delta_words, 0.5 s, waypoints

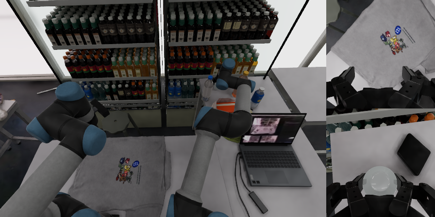R 414 921 1008, 4 93 37, 99 0 -11, 53. L -311 664 390, -1 100 1, 74 1 -68, 85. Camera 987, -2 77 64, 100 2 0

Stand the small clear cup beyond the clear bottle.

R right 10 up 2 near 13 cw 2 close 40 L right 0
